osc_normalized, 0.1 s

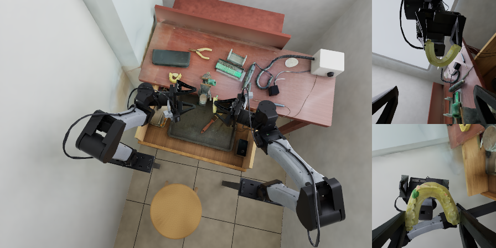R 270 -18 217, 20 96 -21, -21 -17 -96, 65. L 285 87 216, 24 -97 2, -33 -10 -94, 98. Camera -6 45 962, 24 6 -97, 23 -97 0

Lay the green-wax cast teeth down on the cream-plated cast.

[0.010, -0.003, 0.006, 0.012, 0.007, -0.002, -0.19, 0.006, -0.030, 0.009, -0.001, -0.014, -0.010, -1.00]
